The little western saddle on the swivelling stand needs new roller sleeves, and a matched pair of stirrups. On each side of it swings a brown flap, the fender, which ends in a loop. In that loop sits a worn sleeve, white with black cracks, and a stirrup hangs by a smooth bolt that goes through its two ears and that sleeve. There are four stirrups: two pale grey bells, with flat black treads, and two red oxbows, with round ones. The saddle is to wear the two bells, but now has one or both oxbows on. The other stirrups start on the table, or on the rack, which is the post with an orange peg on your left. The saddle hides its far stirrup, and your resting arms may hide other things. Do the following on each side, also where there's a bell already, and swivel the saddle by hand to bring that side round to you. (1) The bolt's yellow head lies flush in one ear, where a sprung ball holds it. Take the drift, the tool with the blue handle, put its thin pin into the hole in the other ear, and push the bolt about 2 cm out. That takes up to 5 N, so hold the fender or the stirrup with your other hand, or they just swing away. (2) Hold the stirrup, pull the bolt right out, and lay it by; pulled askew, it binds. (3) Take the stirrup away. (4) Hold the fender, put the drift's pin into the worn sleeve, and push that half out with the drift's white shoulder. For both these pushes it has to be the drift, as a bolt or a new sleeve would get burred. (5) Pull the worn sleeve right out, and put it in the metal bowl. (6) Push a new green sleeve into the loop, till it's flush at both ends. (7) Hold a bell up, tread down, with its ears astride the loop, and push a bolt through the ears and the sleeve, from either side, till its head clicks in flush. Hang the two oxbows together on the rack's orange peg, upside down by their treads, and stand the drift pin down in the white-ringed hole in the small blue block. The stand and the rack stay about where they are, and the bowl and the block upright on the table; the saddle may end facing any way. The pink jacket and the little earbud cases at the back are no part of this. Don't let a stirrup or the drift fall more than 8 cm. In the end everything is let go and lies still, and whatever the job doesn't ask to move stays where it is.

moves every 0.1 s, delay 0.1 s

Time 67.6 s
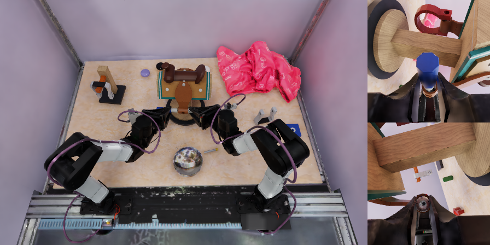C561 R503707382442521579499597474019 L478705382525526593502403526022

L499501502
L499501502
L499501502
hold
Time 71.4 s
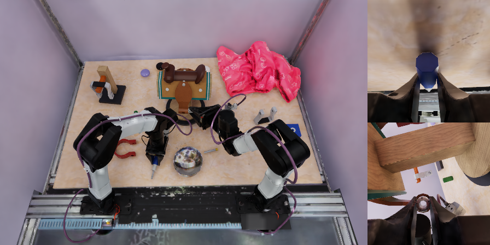C561 R504707382443521579499597474019 L465736334494598484598503482022

L503499492496499498515
L503498492496499499515
L502497492497499499513
L501496493497499500500
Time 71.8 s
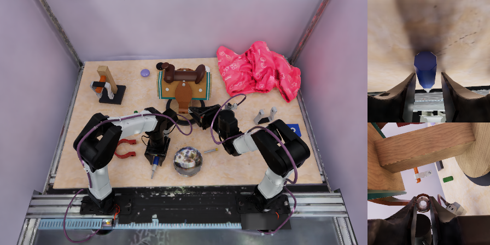C561 R504707382443521579499597474019 L466736333495598483598502482035

L500492494
L500488494
L501470496500499500540
L503452499502500500540
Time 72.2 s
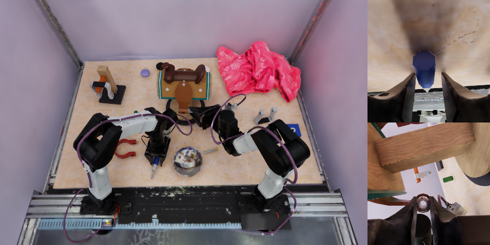C561 R504707382443521579499597474019 L466736333495598482598502482047

L510441510516502499528
L517436521531505498500
L518442527541505499500
L518447534546502500500
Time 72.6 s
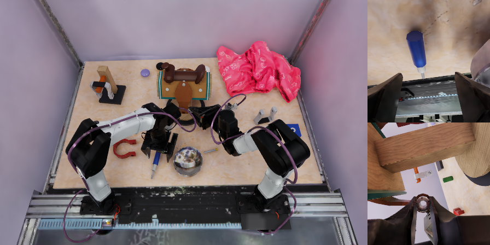C561 R504707382443521579499597474019 L471721335499600502597502475075

L519452544548497498500
L524452554551493495500
L530447562553490490500
L534443567554488487500
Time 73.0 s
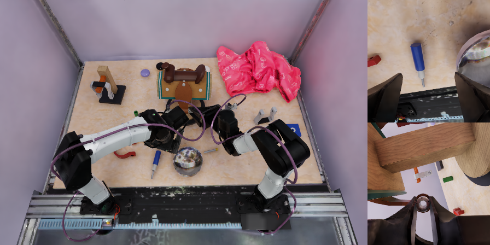C561 R504707382443521579499597474019 L477712344500591541596512475075

L538442571551486485500
L540441573548485483500
L542445574540485484500
L545448575534486484500
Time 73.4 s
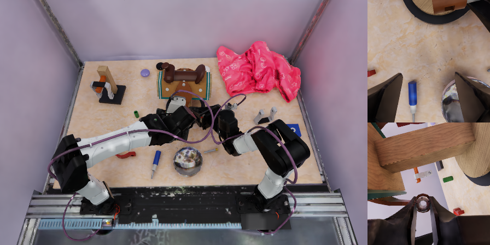C561 R504707382443521579499597474019 L485703359503571571598510485075

L535456557525490488500
L519464537518492491500
L504469522513493494500
L499472517510494495500
